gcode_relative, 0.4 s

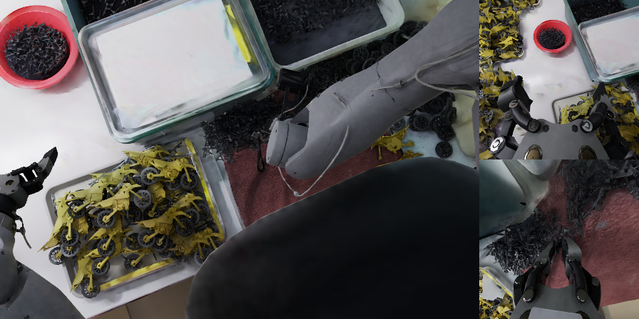R 362 -147 25, 38 -15 -91, -55 -83 -9, 13. L 457 348 211, 80 -22 -56, -27 -96 -1, 121. Camera 194 29 944, 14 -6 -99, -37 -93 0

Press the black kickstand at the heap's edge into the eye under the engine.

T1 G91 G1 X0.4 Y-0.1 Z-1.9 A0.0 B0.0 C0.0 S13.0
